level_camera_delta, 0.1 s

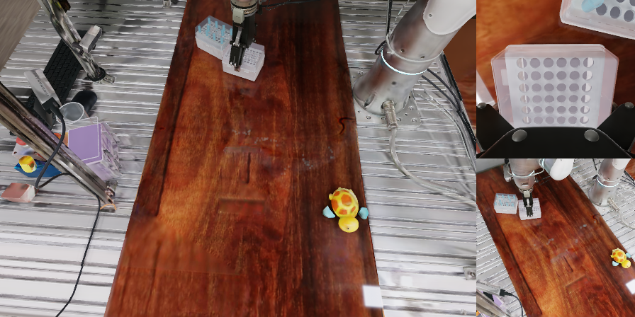R 15 659 694, 0 100 0, 40 0 91, 88. Camera 691, 0 89 45, 100 0 0

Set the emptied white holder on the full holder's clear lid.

R498491501500500501460
